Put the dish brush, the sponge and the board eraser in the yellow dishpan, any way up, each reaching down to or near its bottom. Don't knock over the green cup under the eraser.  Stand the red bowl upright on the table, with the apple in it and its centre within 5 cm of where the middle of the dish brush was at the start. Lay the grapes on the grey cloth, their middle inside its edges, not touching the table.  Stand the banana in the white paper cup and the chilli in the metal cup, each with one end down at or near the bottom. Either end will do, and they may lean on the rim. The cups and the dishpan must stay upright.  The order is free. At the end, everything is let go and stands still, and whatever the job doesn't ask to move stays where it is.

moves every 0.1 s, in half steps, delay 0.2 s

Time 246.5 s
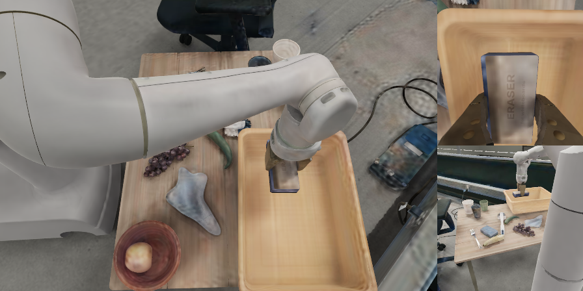C562 R537666318501600500400501500074e451557309

R493602498
R491582496
R495556497
R496544499
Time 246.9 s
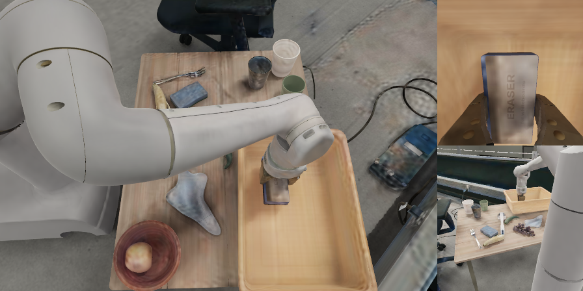C562 R536684318501600501400501502074e455565308

R498524499501500502524e506520490
R498512499501500502524e502512491
R498506499500502500520
R498504499
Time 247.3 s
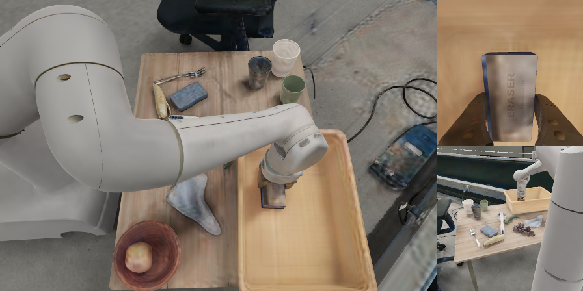C562 R536688318500600501400500502095e457569308

hold
hold
hold
hold
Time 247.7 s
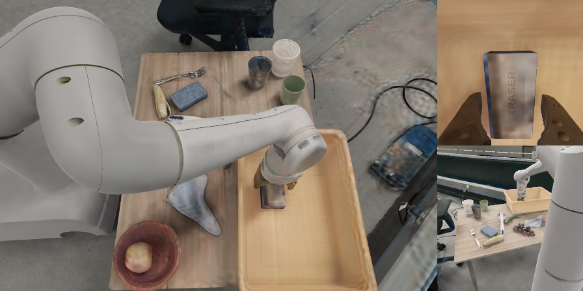C562 R536688318500600500400500502096e456567308

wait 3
R498472501
R500444500
R504406501
R504384501500504500500
R502364506499508498500
R500360515501510498500
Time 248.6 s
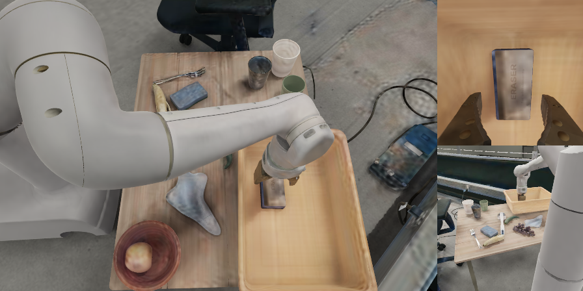C562 R535670318498600500400498504096e451559308

R473382547501522498500
R448408576499534496500
R429444604501536498500
R423466612501538498500e453440511
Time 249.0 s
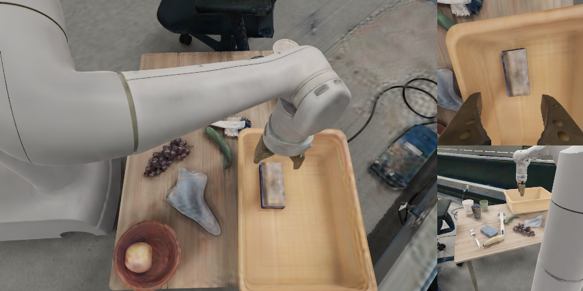C562 R527650328499600500403499525096e443546309

R417486614500540500506e459452511
R419490615501538498506
R419494613501536498500
R417496614499536498500
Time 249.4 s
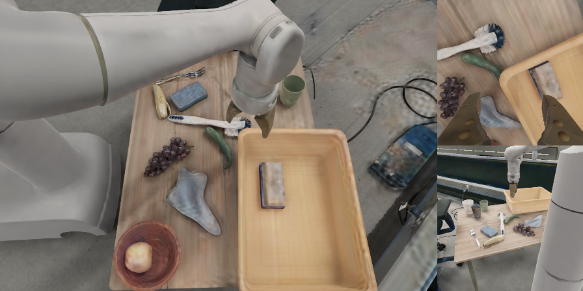C562 R512648347499600500414499552102e436536312

R419508613500532500500
R419520613502528499500
R421540606500520500500
R422552604500514500500
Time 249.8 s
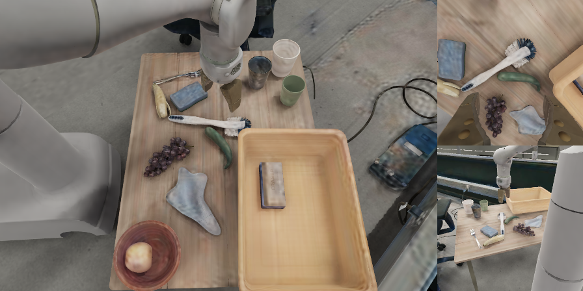C562 R495650369500600501432499573102e433531319

R423568600500508500500
R426576595500504500500
R433580582e541530559
R441578574499500502500e541534559
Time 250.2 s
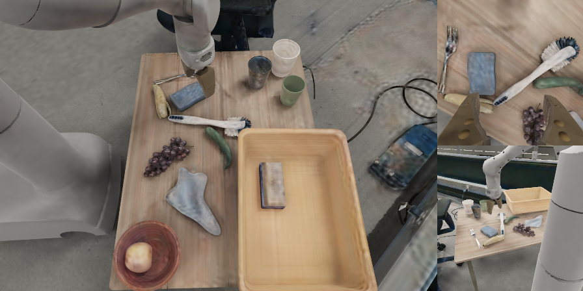C562 R479665390501600501440500580102e437532331

R462568542
R480560520
R493534504
R496514499
